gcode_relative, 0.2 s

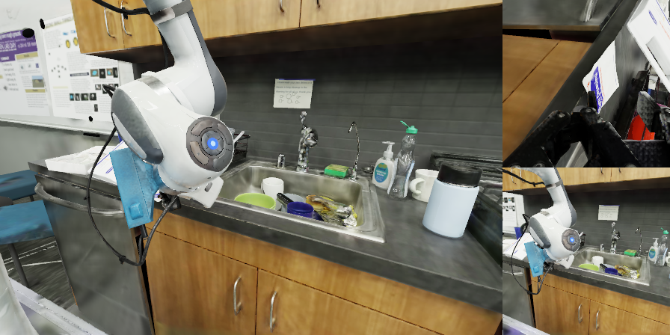R 350 24 68, 47 74 -47, 25 40 88, 45. Camera -49 -367 280, 90 32 -29, 34 -94 2

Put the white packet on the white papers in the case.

G91 G1 X0.9 Y0.7 Z-2.4 A0.0 B0.0 C0.0 S45.1
